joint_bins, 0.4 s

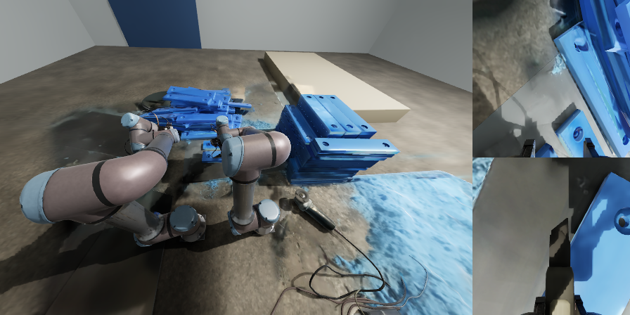R joints 100 -78 110 -122 -89 74, 491 11 105, 0 0 -100, 90 45 0, 28. L joints 103 -90 116 -142 -115 132, 529 353 245, 48 -33 -82, 67 -46 58, 48. Camera -203 5 893, 63 -9 -77, -9 -99 4

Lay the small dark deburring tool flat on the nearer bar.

128 128 128 128 128 127 0 128 128 128 128 128 128 140
